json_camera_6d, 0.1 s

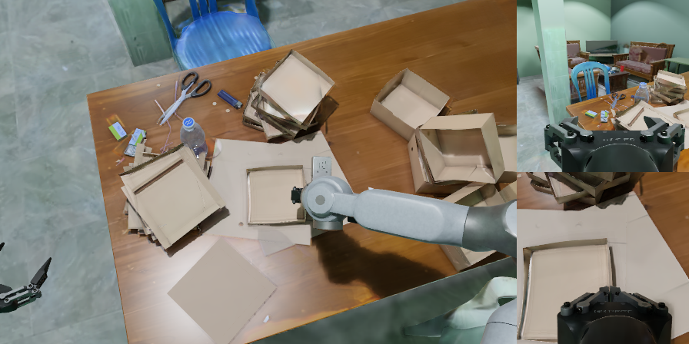R 119 60 1152, -5 2 100, 100 5 5, 3. L -451 152 855, 28 -73 63, 96 26 -13, 102. Camera 1106, 0 -41 -91
{"right": {"position": [0.119, 0.060, 1.152], "rotation": [0.050, -0.999, 0.020, 0.998, 0.051, 0.049], "gripper": 0.003}, "left": {"position": [-0.451, 0.152, 0.855], "rotation": [0.069, -0.635, -0.769, 0.957, 0.259, -0.129], "gripper": 0.102}}

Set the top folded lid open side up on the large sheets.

{"right": {"position": [0.119, 0.064, 1.162], "rotation": [0.049, -0.999, 0.022, 0.998, 0.050, 0.049], "gripper": 0.001}, "left": {"position": [-0.451, 0.152, 0.855], "rotation": [0.069, -0.635, -0.769, 0.957, 0.259, -0.129], "gripper": 0.102}}
